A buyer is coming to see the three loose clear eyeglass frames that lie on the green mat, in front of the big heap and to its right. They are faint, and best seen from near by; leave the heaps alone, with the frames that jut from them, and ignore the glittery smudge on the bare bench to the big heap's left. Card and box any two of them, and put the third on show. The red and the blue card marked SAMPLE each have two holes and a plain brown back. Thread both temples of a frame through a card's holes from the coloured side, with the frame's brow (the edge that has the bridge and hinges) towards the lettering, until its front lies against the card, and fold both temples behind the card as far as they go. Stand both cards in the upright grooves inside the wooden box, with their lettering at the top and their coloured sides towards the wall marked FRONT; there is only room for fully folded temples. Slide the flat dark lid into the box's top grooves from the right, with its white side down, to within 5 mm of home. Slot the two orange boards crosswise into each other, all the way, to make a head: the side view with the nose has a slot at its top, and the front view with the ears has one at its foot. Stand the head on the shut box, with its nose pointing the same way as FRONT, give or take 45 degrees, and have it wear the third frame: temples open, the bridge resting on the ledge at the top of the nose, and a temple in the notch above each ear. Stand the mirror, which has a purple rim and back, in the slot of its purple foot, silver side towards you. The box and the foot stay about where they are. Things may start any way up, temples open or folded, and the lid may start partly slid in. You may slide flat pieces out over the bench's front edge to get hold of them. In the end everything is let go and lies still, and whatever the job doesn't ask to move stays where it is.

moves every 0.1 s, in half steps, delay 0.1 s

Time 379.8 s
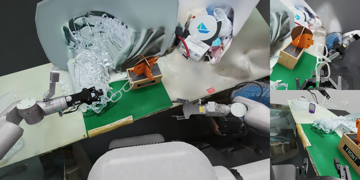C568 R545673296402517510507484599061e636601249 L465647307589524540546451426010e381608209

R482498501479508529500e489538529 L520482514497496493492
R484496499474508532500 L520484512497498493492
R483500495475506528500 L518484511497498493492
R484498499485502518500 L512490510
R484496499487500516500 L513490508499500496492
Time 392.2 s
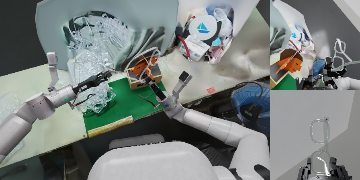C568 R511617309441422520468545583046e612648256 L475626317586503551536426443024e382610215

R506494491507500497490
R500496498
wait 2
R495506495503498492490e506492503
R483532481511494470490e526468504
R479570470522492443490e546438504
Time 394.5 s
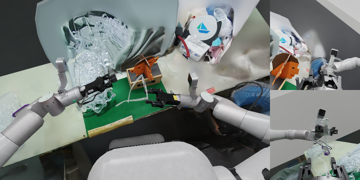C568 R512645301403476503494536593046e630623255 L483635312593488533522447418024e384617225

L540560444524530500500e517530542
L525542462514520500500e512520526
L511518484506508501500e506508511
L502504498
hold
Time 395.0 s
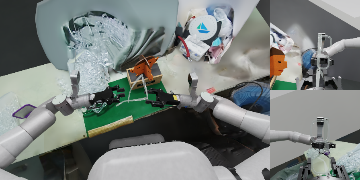C568 R512645301403476503494536593046e630623255 L488644304597485517510458410024e386621232

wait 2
L508496501498500500495
L514494502498502500495
L516492501500502498494
L514492502
L512494502
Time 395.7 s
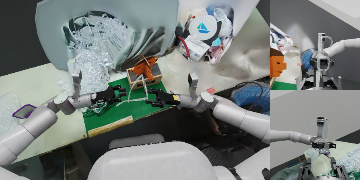C568 R512645301403476503494536593046e630623255 L490643305597485517509457410018e387622233

L512492500
L512492500498502500500
L512492502
L512492502
L508494501
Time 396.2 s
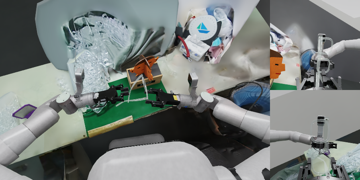C568 R512645301403476503494536593046e630623255 L493642305597485517509456410017e387622234

L508496499
L510496502
L512494502
L512494502
L512494500
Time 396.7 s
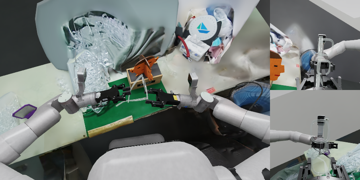C568 R512645301403476503494536593046e630623255 L495642305597485517509456411017e388623235

L510496500
L508496499
L506496501500500498495
L504496501500500498495
L502498500500500500494
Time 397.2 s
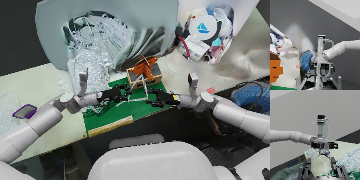C568 R512645301403476503494536593046e630623255 L497641305597484517508456410014e388623236

L500498500500500500495
L500498500500500500495
L500498502500500500495
L500500502500500500495
L500500502500500500495
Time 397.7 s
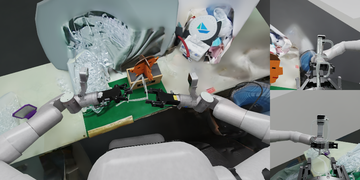C568 R512645301403476503494536593046e630623255 L497641305597484517508456410006e388623236

L500500502500500500495
L500500502500500500507
hold
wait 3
R504498501501496492490 L488496500501504508500
R506498501503492484490 L478494500499506516500
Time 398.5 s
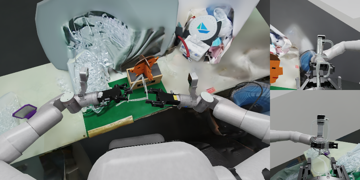C568 R512646301402478502494536593046e630622255 L496641305598487515508456411007e388622236

R508492503503492482490 L473490503501506518500
R508492503503494482490 L477490504501506518500
R508492503503494484490 L479490502501506516500
R506492503504496487490 L481490503502504514500
R504492503504496487490 L481492503502504513500
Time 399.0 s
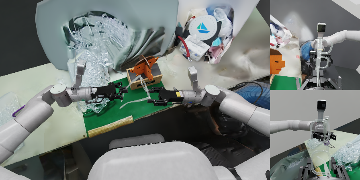C568 R514645301400493496493536593046e632617254 L491640306600502509509456410007e386617235

R502494502501498492490 L487496502501502508500
R501494504501498492490 L489496502501502508500
R504496503502496490490 L487498502500502510500
R504492503504496490490 L487494502500504510500
R504494503501496492490 L488496500501504508500
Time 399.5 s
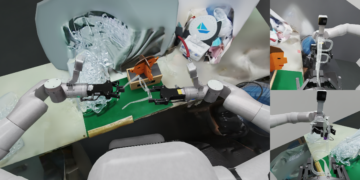C568 R515644302400502492494536593046e632614254 L488639306599510506510457410007e386614234

R502494502501496492490 L489496502501502508500
R502494502501498492490 L489498502501502508500
R502494502503498494490 L492498501501502506500
R502494502503498494490 L490498500501502508500
R502494502501498492490 L490498500500502510500
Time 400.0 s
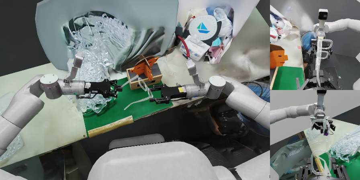C568 R516644302401508490493536593046e633613254 L487638306599516504511457410007e386612235

R501494504501498492490 L487496502501502508500
R501494504503496492490 L487498502501504508500
R503494505502496490490 L489498502500504510500
R501492504502498490490 L491496503500502510500
R502492502503498494490 L492496501501502508500
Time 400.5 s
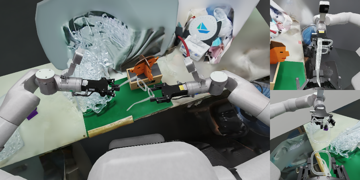C568 R516643302402516487494536593046e633612254 L484637306597524501512458410007e386611235

R502496502 L496500499
hold
L496504501
L496504501
L496502501
L498502502
L498502502
L498502502
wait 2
L498502502500500500514
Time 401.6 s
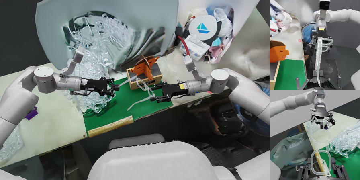C568 R516643302402517487493535593046e633611255 L484637306597526501512458410007e386610236

L498500502500500500510
L502498498500502498507
L505498495
L505500495
L503500496
